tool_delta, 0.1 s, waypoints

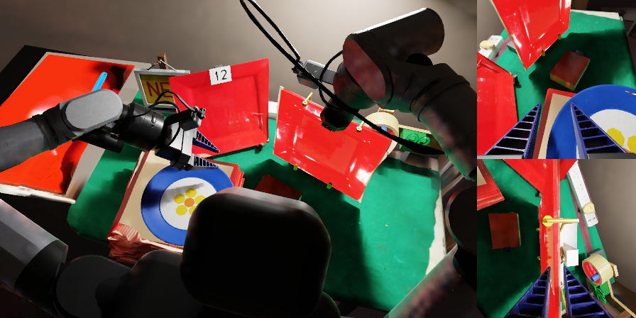R 203 592 504, -9 93 35, 56 -25 79, 20. L -54 710 486, 83 55 -1, -1 1 -100, 43. Camera 843, 0 83 56, 100 0 0

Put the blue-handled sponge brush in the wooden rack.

R506502459500500500499 L486490461515497491548
